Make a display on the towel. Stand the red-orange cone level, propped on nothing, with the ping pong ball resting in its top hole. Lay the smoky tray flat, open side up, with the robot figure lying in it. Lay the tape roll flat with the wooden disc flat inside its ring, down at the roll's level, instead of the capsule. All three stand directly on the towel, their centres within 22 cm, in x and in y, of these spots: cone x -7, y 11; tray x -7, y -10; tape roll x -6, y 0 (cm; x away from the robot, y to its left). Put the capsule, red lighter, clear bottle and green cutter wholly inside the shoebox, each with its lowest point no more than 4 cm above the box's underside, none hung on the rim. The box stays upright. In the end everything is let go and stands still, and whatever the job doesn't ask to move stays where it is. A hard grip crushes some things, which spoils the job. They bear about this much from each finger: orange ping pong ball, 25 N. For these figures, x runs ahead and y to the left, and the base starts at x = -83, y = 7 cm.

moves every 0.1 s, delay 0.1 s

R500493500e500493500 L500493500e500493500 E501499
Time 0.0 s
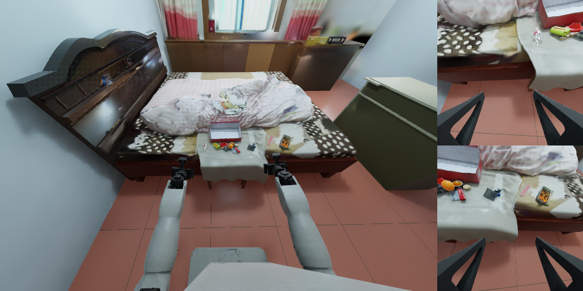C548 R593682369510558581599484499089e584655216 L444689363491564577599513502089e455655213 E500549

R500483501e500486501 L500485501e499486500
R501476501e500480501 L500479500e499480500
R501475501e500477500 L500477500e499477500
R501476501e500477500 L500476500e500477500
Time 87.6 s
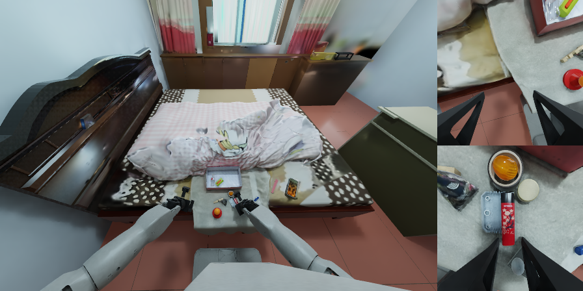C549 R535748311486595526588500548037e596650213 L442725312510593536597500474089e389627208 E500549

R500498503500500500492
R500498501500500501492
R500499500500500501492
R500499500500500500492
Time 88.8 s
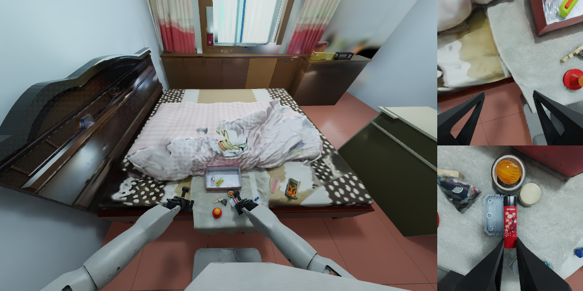C549 R534745313485595527588500548020e597650214 L442725312510593536597500474089e389627208 E500549

R501466499504500502500
R502465497505500503500e524492489
R503467495505500503500e525491491
R504474498504499502500
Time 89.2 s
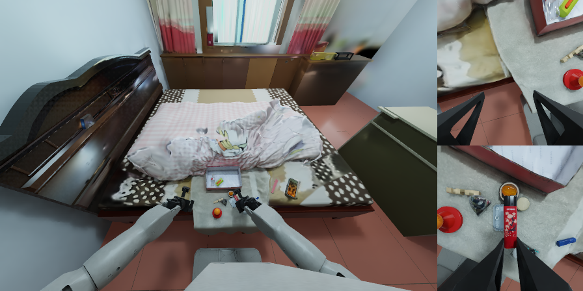C549 R534731313481593532588501548020e602648211 L442725312510593536597500474089e389627208 E500549

R504481500503500501500
R501490499
R500497497e505497501
R499500497e504497502
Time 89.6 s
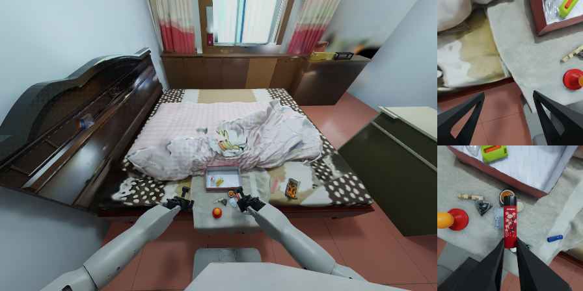C549 R535726313481592535588500547020e606647209 L442725312510593536597500474089e389627208 E500549

hold
R502498503
R502497503
hold
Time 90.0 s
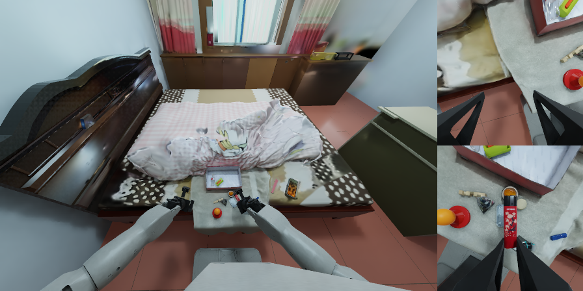C549 R535727312481592534588501548020e607647209 L442725312510593536597500474089e389627208 E500549

hold
hold
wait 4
R498499512500501500500
R496499524501503500500
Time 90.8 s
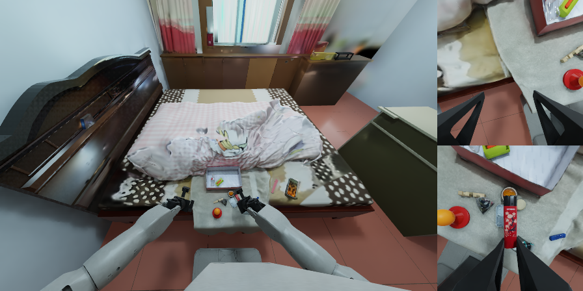C549 R535727313481592535588500548020e606647211 L442725312510593536597500474089e389627208 E500549

R495498536501504500500
R491497539501504501500e486502532
R489496540501504502500e487500535
R494496527
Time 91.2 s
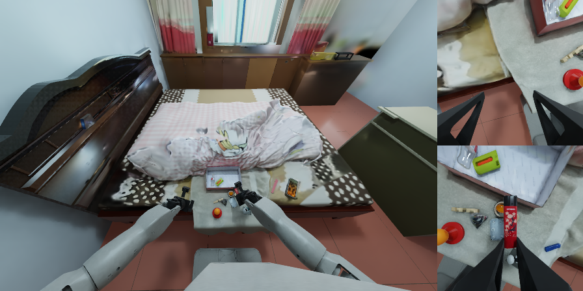C549 R533727326482591537590501543020e602648219 L442725312510593536597500474089e389627208 E500549

R497497528501503500500
R493499530501503500500
R489501534500504501500e484498531
R489496527501503501500e492496526
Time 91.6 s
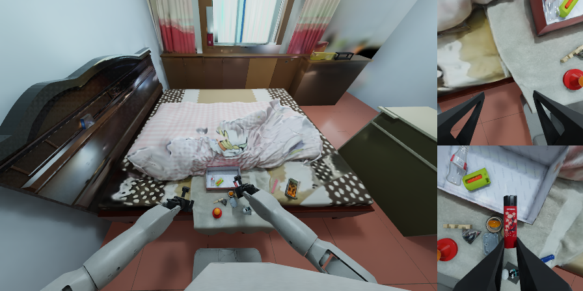C549 R533728337485591538592500538020e598647228 L442725312510593536597500474089e389627208 E500549

R493493531502502501500
R496496535502503500500
R493501536500504500500
R490497526500503501500
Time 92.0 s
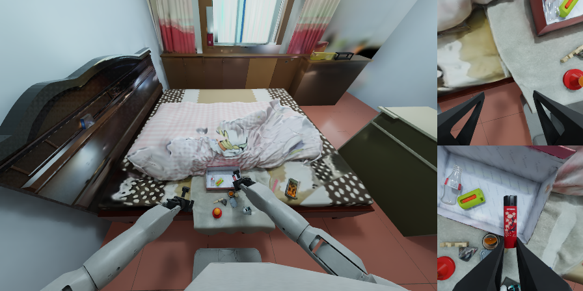C549 R533727350487591540594498534020e594646238 L442725312510593536597500474089e389627208 E500549

R489505524500502502500e486494525
R491517524500502501500e484492529
R497524524499503499500
R496519517
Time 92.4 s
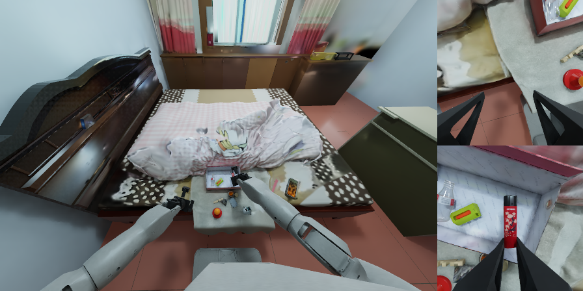C549 R531733359489591541595498530020e587644247 L442725312510593536597500474089e389627208 E500549

R492518506499500501500
R492518499
R495516498
R498513498
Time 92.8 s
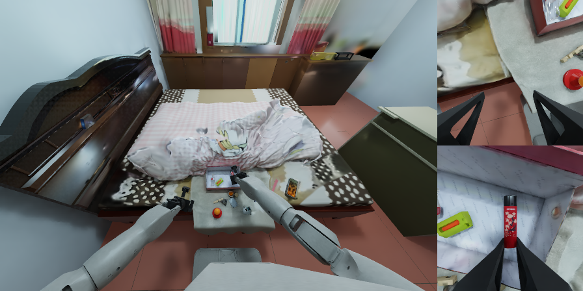C549 R530739361487590541596500530020e582643252 L442725312510593536597500474089e389627208 E500549

R497510499499499500500
R495504501
R495502501
R495504500
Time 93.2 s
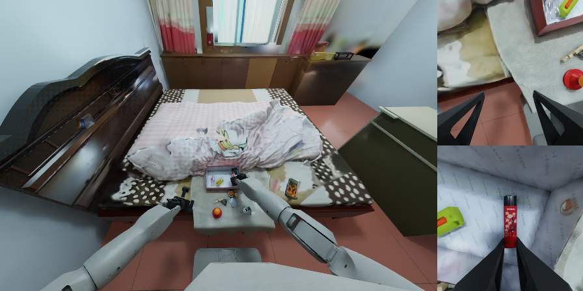C549 R530742361488591540595500530020e580643253 L442725312510593536597500474089e389627208 E500549

R495507499
R495508498
R495505498
R495502499499500500517
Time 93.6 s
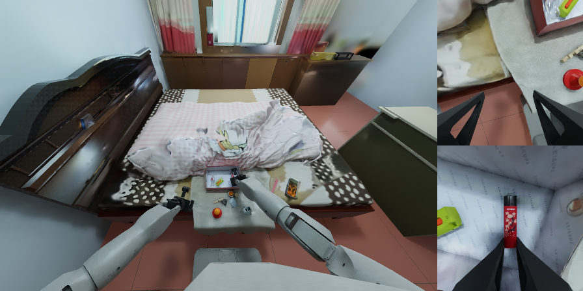C549 R530745361488591540595500530020e579643254 L442725312510593536597500474089e389627208 E500549

R495500499500500500517e500497504
R495499499500499500512e501497504
R498499500
hold
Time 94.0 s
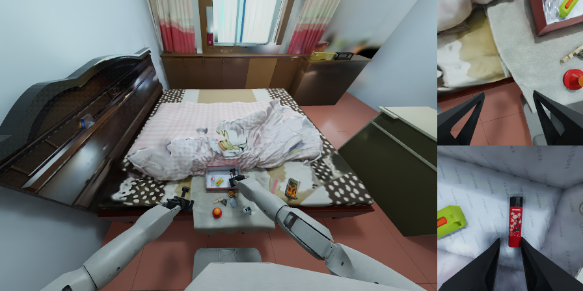C549 R528744361487591540595500530036e579643254 L442725312510593536597500474089e389627208 E500549

hold
R498500498
hold
hold
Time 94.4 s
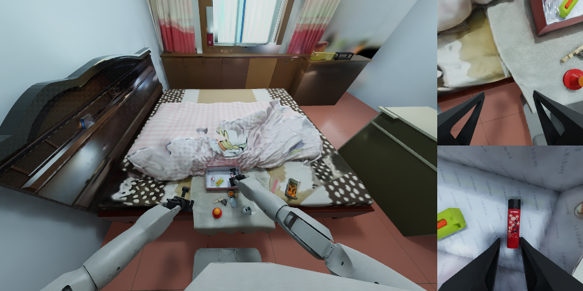C549 R528744361487591540595500531036e579642254 L442725312510593536597500474089e389627208 E500549

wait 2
R500488500
R500477500
R502461498502498501500
R505454495502496501500
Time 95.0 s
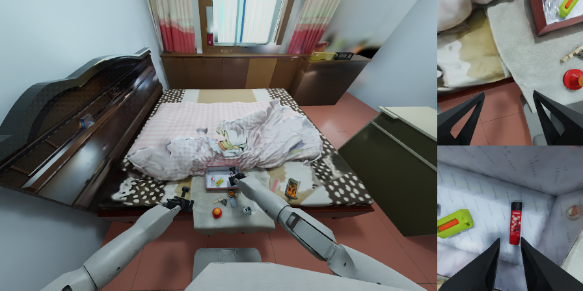C549 R526735362486590540595500532036e584642253 L442725312510593536597500474089e389627208 E500549

R509467487502489500511
R510484481501484499511
R513497479500482499507
R514498483500482499500
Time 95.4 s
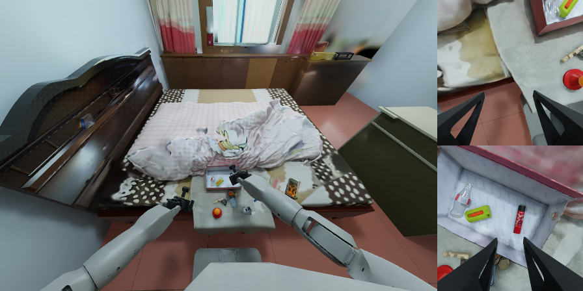C549 R526727353476590537586502551047e598640251 L442725312510593536597500474089e389627208 E500549

R513495488501482499500e536479513
R511492491502482499500e533478514
R511491494502482499500
R510493493503482499500
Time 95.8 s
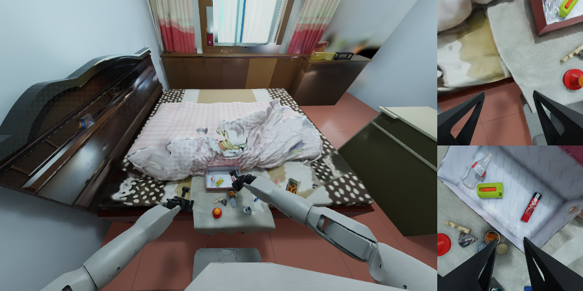C549 R529727346468590529570502572047e610634254 L442725312510593536597500474089e389627208 E500549

R509496488502482500500
R508497486501482500500
R508497487501482500500
R508495489502482500500
